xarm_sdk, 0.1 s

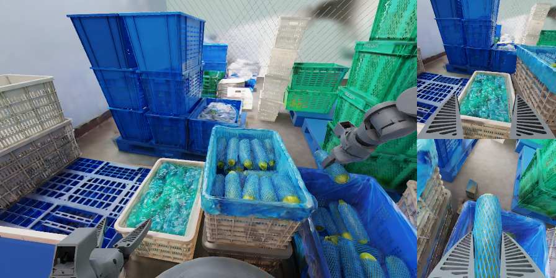R 597 -496 536, 49 -20 -85, -1 -98 22, 55. L 328 261 540, 93 0 -38, 0 -100 1, 118. Base. Camera 34 25 995, 86 1 -51, 1 -100 0
right.set_servo_cartesian([597.0, -495.6, 536.2, 165.5, -29.0, 6.3])
right.set_gripper_position(393)
left.set_servo_cartesian([327.9, 261.0, 539.7, 177.9, -67.7, 2.2])
left.set_gripper_position(837)
base.move(0.0, 0.0, 0.0)

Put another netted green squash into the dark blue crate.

right.set_servo_cartesian([595.8, -504.1, 515.2, 164.8, -29.4, 5.6])
right.set_gripper_position(314)
